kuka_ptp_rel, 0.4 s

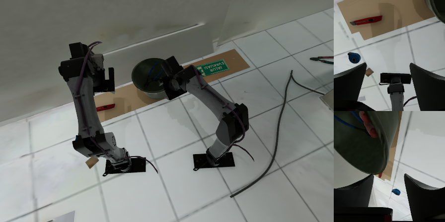R joints 34 92 88 -57 6 97, 324 7 214, 45 18 -88, -79 -38 -48, 62. L joints 12 86 110 -88 4 9, 274 280 303, 43 1 -90, 3 -100 0, 87. Camera -173 11 945, 46 -1 -89, -6 -100 -2

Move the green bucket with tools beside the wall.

R: PTP_REL {A1 1.50, A2 0.79, A3 -0.45, A4 1.52, A5 0.71, A6 4.09}
R: GRIP(62.5)
